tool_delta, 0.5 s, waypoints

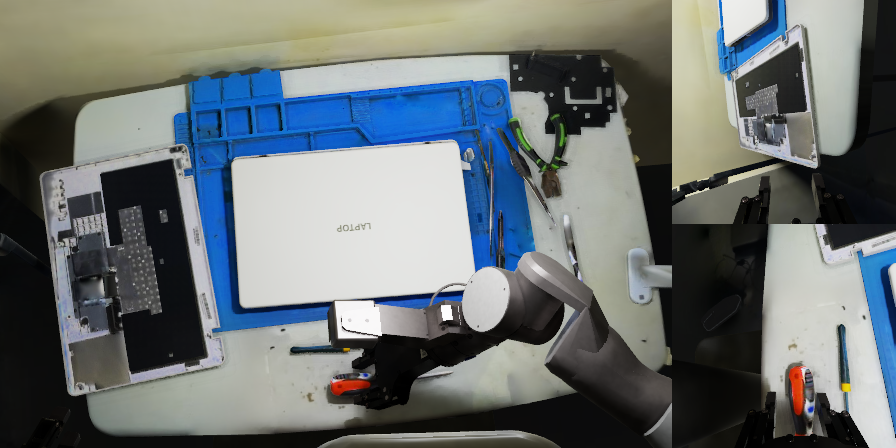R 33 1102 103, -56 80 -23, -4 25 97, 38. L -312 1064 43, 20 54 81, 4 83 -56, 39. Camera 1147, 0 97 26, 100 0 0

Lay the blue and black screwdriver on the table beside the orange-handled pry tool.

R470528441446511558494 L500500500500500500501
